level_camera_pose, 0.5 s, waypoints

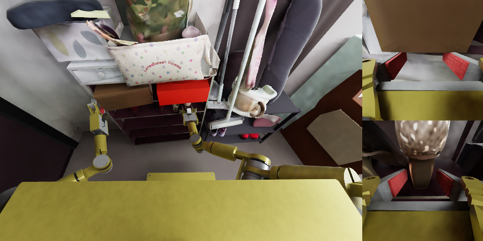R 43 732 610, -9 35 93, 99 -1 10, 60. L -478 532 475, -35 -7 93, -1 100 7, 73. Base. Camera 596, 0 83 56, 100 0 0
R511683402491535593599499510060 L381633369465493593499600507073 B500500500

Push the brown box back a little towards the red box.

R511683402491535593599499510062 L382633369465493593499600507072
